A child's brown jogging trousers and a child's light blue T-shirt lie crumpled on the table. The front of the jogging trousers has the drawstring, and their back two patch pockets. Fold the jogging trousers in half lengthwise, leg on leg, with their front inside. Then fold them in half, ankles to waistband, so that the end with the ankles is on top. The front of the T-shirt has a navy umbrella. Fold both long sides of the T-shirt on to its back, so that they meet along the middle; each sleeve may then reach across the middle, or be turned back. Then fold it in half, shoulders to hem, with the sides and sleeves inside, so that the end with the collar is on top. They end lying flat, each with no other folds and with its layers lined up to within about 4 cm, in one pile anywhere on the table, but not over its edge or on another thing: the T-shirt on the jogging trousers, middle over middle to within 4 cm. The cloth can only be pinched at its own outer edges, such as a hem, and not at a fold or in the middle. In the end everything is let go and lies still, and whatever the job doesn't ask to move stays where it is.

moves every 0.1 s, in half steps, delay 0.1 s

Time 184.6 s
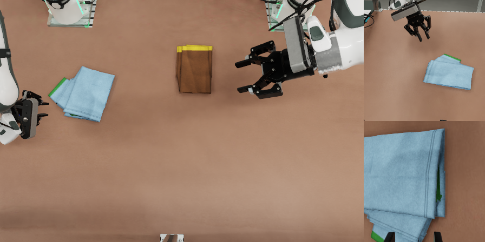C571 R378724340523588542482546413039e378613418 L536654334414550498499502600070e623593449

R486514512498500512500 L501508470505510507500
R486514512500500510500 L501510468505508507500
R486512512500498510500 L501514472503508505500
R488510510500498510500 L500518476504508503500
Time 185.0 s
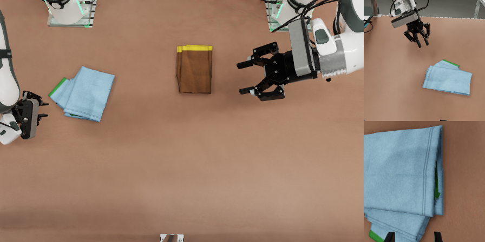C571 R377726340522588542482546413039e378613418 L537652332412548499500500600070e623594447

R488508510498498510500 L499522482504508503500
R489506508498498510500 L499522484504508503500
R489506508498498510500 L499524484504506503500
R490506511498498510500 L499522484502506502500
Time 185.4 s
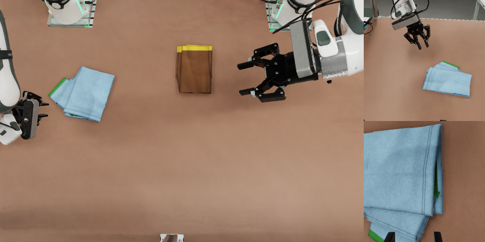C571 R377726340522588542481546413039e378613417 L537651331412547500500500600070e622594445

R494504511499500508500 L499522484502506500500
R498500510 L498518486
R501496508 L497512491
R499492506 L498504498
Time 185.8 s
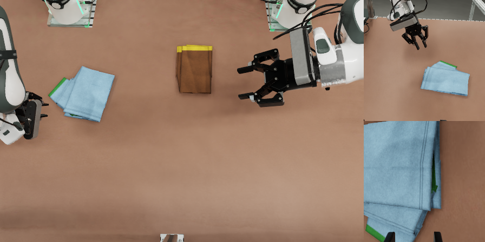C571 R376728340518589542480545413039e378613418 L537654329412547503503499600070e622596442

R499490504
R499490504 L501496506
R502494502 L503496507
L503498509
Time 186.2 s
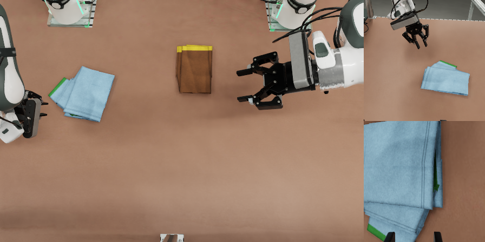C571 R376727341518589542480545413039e378612419 L536655328412546503503499600070e621596440

L503498509
R500504498 L503498509
R500504498 L503498509
R500502498 L503500509
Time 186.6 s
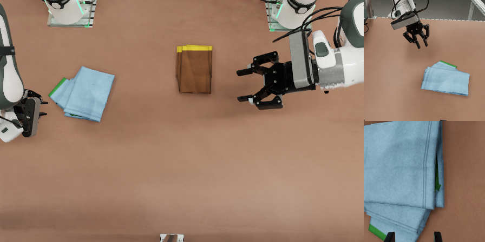C571 R376726341518589542480545413039e378612419 L536654328411546503503499600070e621596441

L503504507
L503506507
L503506507
L501504504
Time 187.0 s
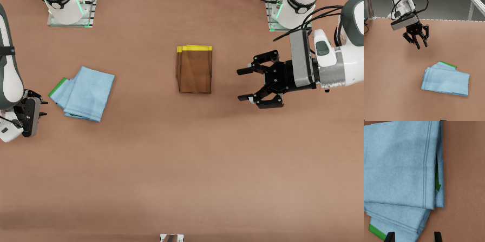C571 R376726341518589542480545413039e378612419 L537654329411546503503499600070e621596441

hold
hold
hold
hold
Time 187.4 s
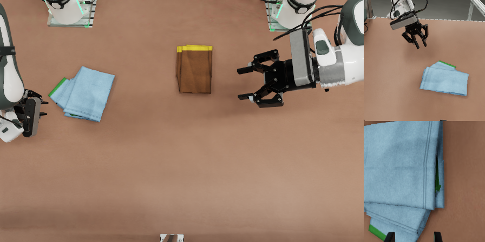C571 R376726341518589542480545413039e378612419 L537654329411546503503499600070e622596442

hold
R509514506487500506494
R522526514474500512494
R534532530465502517494
R547528550461502516500
R549520561459502516500
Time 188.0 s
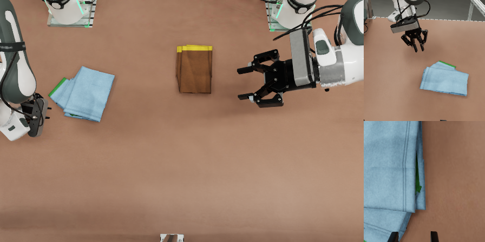C571 R378732339511595530477532408033e380609423 L537654329411546503503499600070e622596442

R544516564457502513500
R535524560460502512500
R527534557464502510500
R515544547477502506500
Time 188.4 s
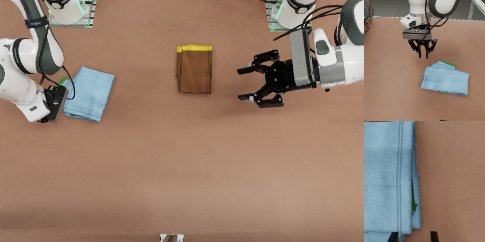C571 R385738343502600508475508404033e381602434 L537654329412547503503499600070e622596442

R506546535489502502500
R498542522
R495526507
R496528499
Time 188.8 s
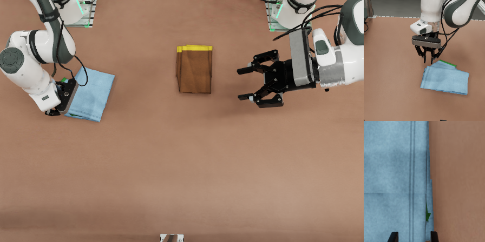C571 R387744349500600501475500403033e381600437 L537654329412547503503499600070e622596442

R496530497
R496532499
R496532499
R496530499
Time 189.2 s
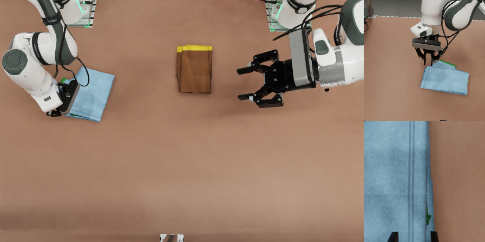C571 R387747349499600500475500403033e382601435 L537654329412547503503499600070e622596442

R496528497
R496528497
R496524497
R497518495
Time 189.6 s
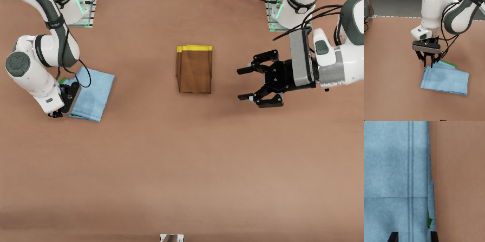C571 R387750349499600500474500404033e383603433 L537654329412547503503499600070e622596442

R497512495
R497508495
R497506495
R497506495
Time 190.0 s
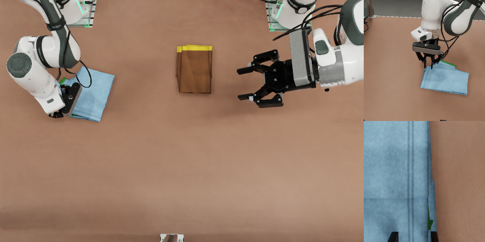C571 R387752349499600500474500404033e384603432 L537654329412547503503499600070e622596442

R497506495
R497504495
R501504496
R503502496
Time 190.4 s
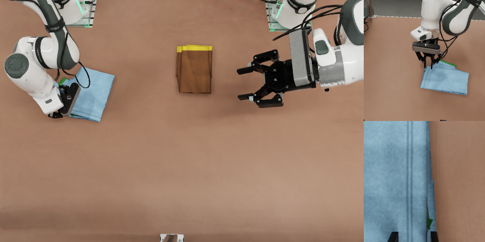C571 R386752349500600501474501404033e384604432 L537654329412547503503499600070e622596442

R503500496
hold
hold
hold
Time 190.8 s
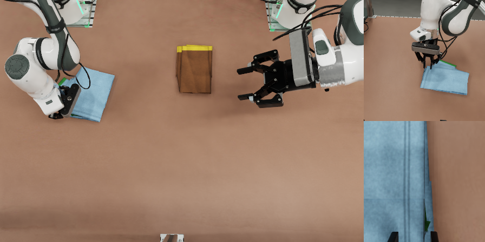C571 R386752348500600500474500403033e384604431 L537654329412547503503499600070e622596442

hold
hold
R500496500500500500468
R498492498500500500468
R498494498500500500470
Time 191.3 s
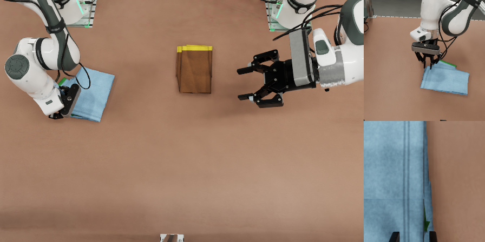C571 R386752348500600500474500403022e384604431 L537654329412547503503499600070e622596442

R498494500500500500486
R498494502500500500489
R498496502500500500489
R498496502500500500489
R498496502
R498496502
R498496502
R498496502
R498496502
R498496502
R500496502
R500496502
R500496502
R500496502
R500496502500500500514
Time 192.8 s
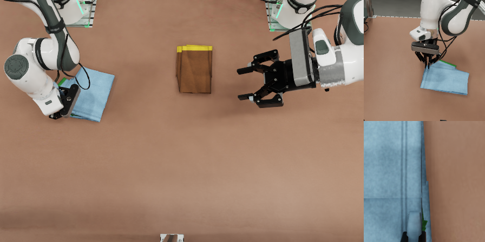C571 R386752348500600500474500404012e384604431 L537654329412547503503499600070e622596442

R502496502500500500513
R501496504500500500513
R501496504
R499498504
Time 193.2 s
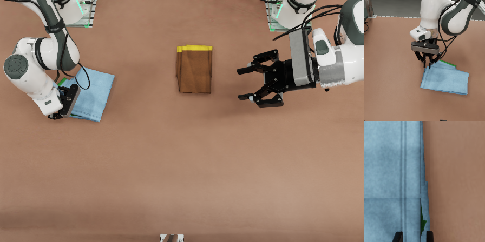C571 R386752348500600500474500404025e384604432 L537654329412547503503499600070e622596442

R499500506
R499502506
R499502506
R499500506
R499500504
hold
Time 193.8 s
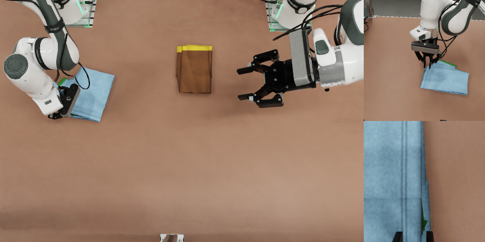C571 R386752348500600500474500404025e384604432 L537654329412547503503499600070e622596442

R500502502
R500504500
R500506500
R500508498
R500506498
R500506498
R503506496
R503506496
R503506496
R503506496
R503506496
R501506496
R501506496
R501506496
R499506496
R499506496
R499504496
R498504498
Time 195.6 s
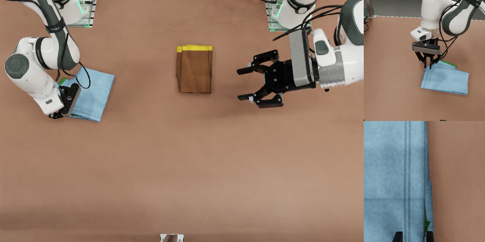C571 R386752349500600500474500403025e384604432 L537654329412547503503499600070e621596441

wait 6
R503498496
R503498496
hold
hold
hold
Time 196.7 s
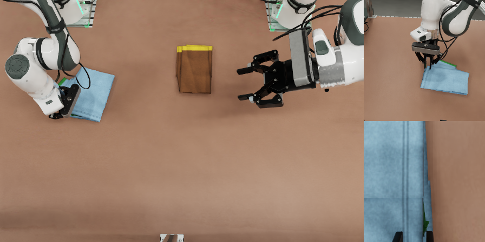C571 R386753348500600500474500403025e384604431 L537654329412547503503499600070e621596441

hold
hold
hold
R500500500502500500476
R498500500502500500476
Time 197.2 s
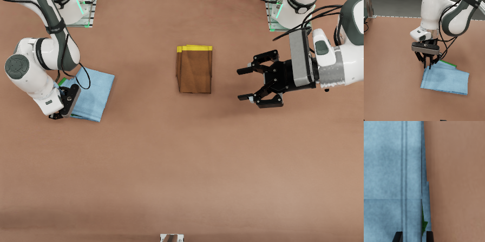C571 R386753348500600500474500404024e384604431 L537654329412547503503499600070e621596441

R498500500502500500478
R498502502502500500489
R500502502502500500489
R500502502502500500489
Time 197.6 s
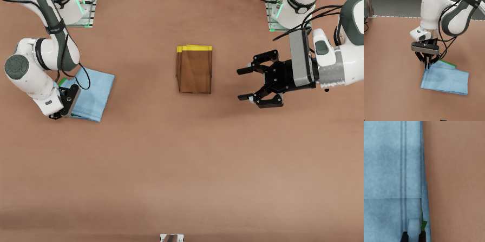C571 R386753348500600500474500404012e384604431 L537654329412547503503499600070e621596441

hold
hold
hold
hold
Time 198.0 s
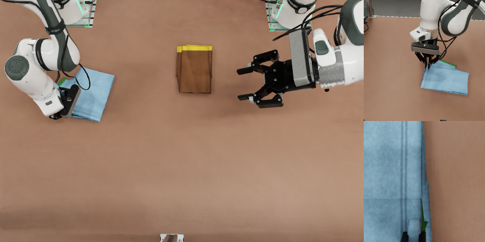C571 R386753348500600500474501404012e384604431 L537654329412547503503499600070e621596441

hold
R500500500500500500514
R500500500500500500509
R500500500500500500509
hold
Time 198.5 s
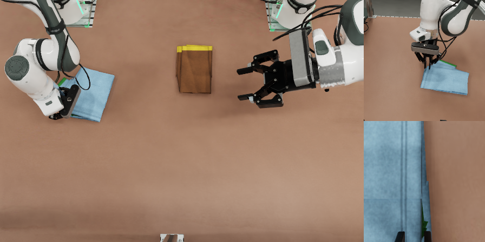C571 R386753348500600501474501404021e384604431 L537654329412547503503499600070e621596441

hold
hold
hold
hold
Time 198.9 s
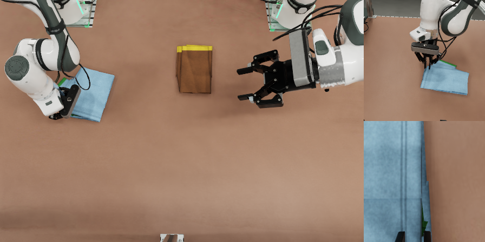C571 R386753348500600501473501404020e384604431 L537654329412547503503499600070e621596441

hold
hold
R500496500
R500494500
R500494500
R500494500
R500494502
R500494502
R500494502
R500494502
R498494502
R498496502
R498496502
R498496502
R498496502
R498496502
R500496502
R500496502
R500496502
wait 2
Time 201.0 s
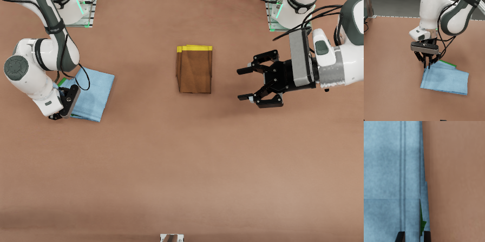C571 R386752347500600501474501404020e384604431 L537654329412547503503499600070e621596441

hold
hold
R499502504
R499500504500500500480
R499500506500500500480
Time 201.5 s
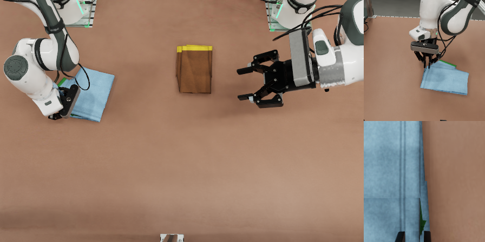C571 R386752347500600501474501404020e384604431 L537654329412547503503499600070e621596441

R501500504500500500482
R501498504500500500489
R502498502498500500489
R502498502498500500489
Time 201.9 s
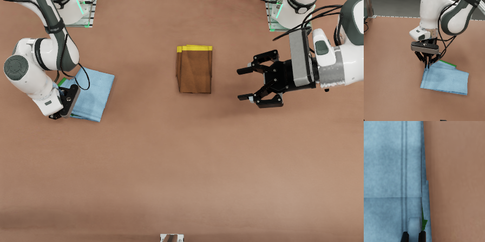C571 R386752348500600501474501404011e384604431 L537654329412547503503499600070e621596441

hold
hold
hold
hold
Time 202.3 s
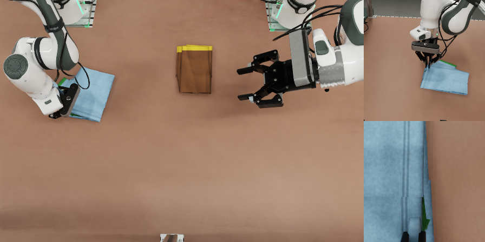C571 R386751348500600501473501404011e384604432 L537654329412547503503499600070e621596441

R501502496
R499502496
R498502498
hold
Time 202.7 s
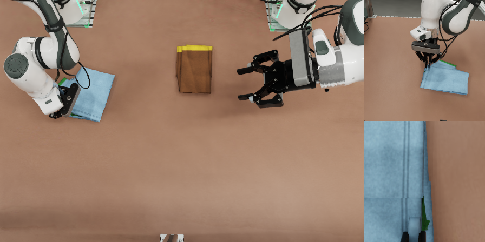C571 R386751348500600500474500404011e384603432 L537654329412547503503499600070e621596441

hold
hold
hold
R500502498500500500514
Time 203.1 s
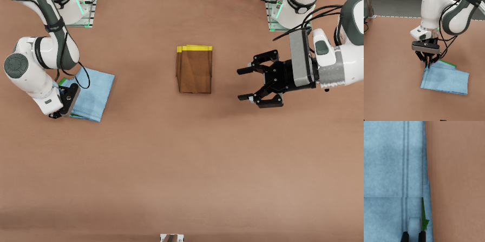C571 R386752348500600500474500404011e384603432 L537654329412547503503499600070e621596441

R500502498500500500506
R500502498500500500506
hold
hold
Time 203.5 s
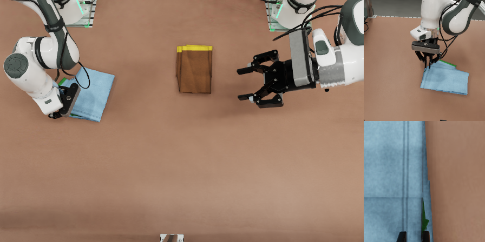C571 R386751348500600500474500404018e384603432 L537654329412547503503499600070e621596441

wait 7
R500504498
R500504498
R500504498
R500506498
R500506498
R500504498
R500504498
hold
hold
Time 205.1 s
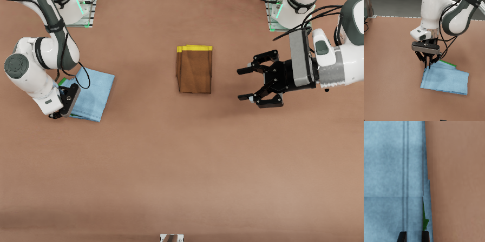C571 R386752348500600500474500404017e384604432 L537654329412547503503499600070e621596441

hold
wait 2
R502500498500500500483
R502500498500500500483
R500500500502500500484
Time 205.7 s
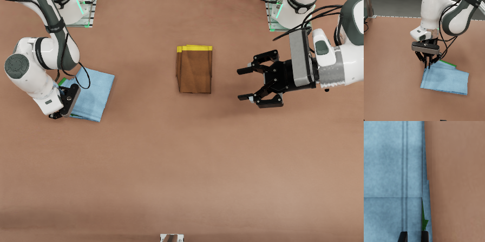C571 R386752348500600500474500404014e384604432 L537654329412547503503499600070e621596441

R500500500502500500489
R500500500502500500489
R500500502502500500489
hold
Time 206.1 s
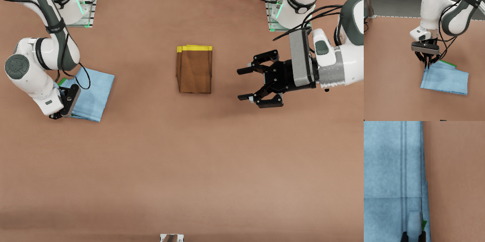C571 R386752348500600500474500404012e384604431 L537654329412547503503499600070e621596441

R499500504
R499498504
hold
hold
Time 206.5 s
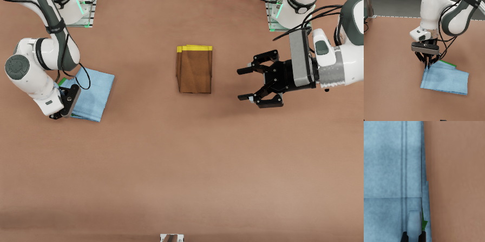C571 R386752348500600500474500403012e384604431 L537654329412547503503499600070e621596441

hold
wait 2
R500476502
R502454502
R513424506508498501490
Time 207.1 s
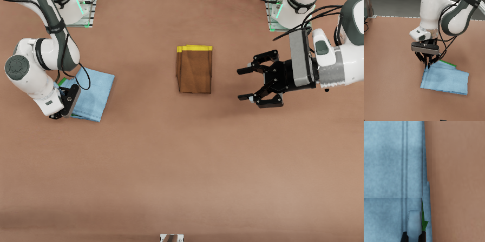C571 R386752348500600501474501404012e384604432 L537654329412547503503499600070e621596441

R524396512516496503490
R540378517520496503490
R548370516520496503490
R556372517517494509490
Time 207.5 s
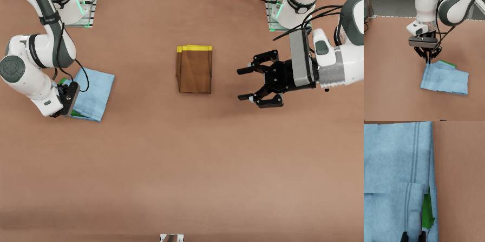C571 R390740349499600510475509404012e382601436 L537654329412547503503499600070e621596441

R560376516514490512490
R567382513510488516490
R571384510507488517490
R576388506505486517490
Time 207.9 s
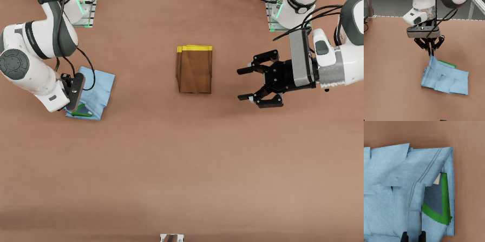C571 R400722351494598519478517404012e381598441 L537654329412547503503499600070e621596441

R577390502504486515490
R578392494498482512490
R579394490496480510490
R581396489494478509490
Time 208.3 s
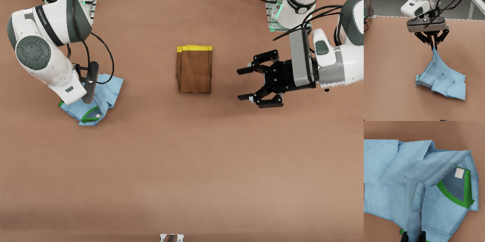C571 R413706352488597521485519403012e384598443 L537654329412547503503499600070e621596441

R583398487493478507490
R557430487493484507490
R529460486495490505490
R504488488497496506490
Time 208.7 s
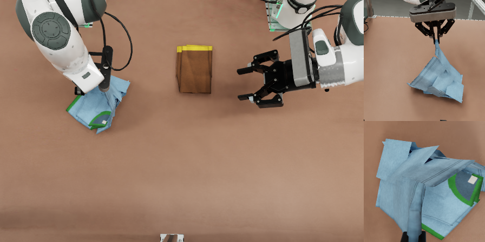C571 R426692351485597518494517402012e386598444 L537654329412547503503499600070e621596441

R492502489497498506490
R490504488497498506490
R492504489497498506490
R494502489
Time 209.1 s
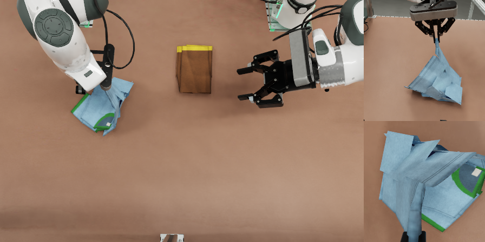C571 R426692351483597517495517402012e386598444 L537654329412547503503499600070e621596441

R497500491
R501500494
R501500496
hold
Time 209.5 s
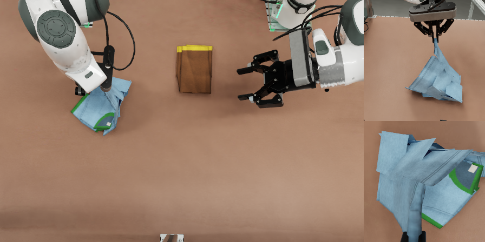C571 R425692350482597517496516401012e387598443 L537654329412547503503499600070e621596441

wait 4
R500488500500502502490
R498474500
R491438503497502508490
R487406508496504512490
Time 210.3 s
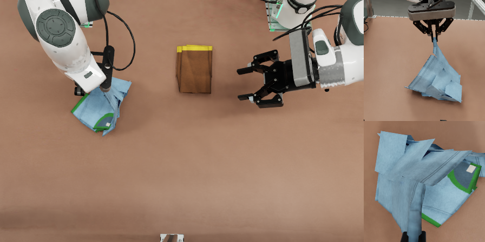C571 R425690349481597516495515401012e387598444 L537654329412547503503499600070e621596441

R480378513493504515490
R477360519493504515490
R463356526494514513490
R455358529494524513490
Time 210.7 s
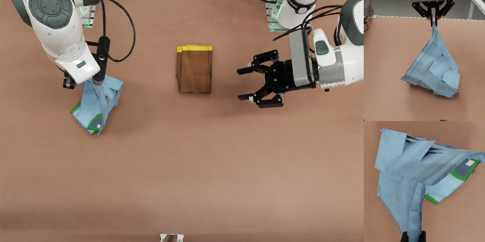C571 R421675348474596513491511401012e386598445 L537654329412547503503499600070e621596441

R440366531496538512490
R430372529496546512490
R417380527496552510490
R409384526496552510490
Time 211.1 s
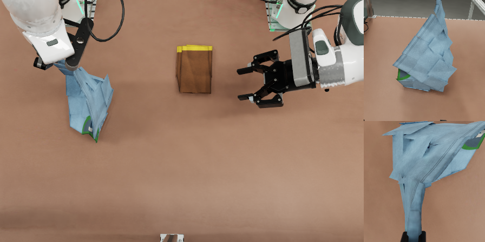C571 R413655351470594515471506404012e384597446 L537654329412547503503499600070e621596441

R404396527499554508490
R404404529499554508490
R410422528501558506490
R419436527502558502490
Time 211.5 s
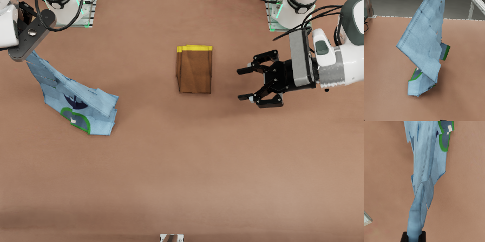C571 R398640354470593522445502417012e381597445 L537654329412547503503499600070e621596441

R423450524502560500490
R429460523504562499490
R432466521505562497490
R430470517505562495490
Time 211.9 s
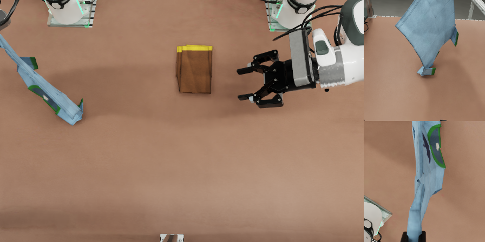C571 R383631358475592530421499438012e378597443 L537654329412547503503499600070e621596441

R435474514503558494490
R437474514503556494490
R443476513503552494490
R449476512503548494490
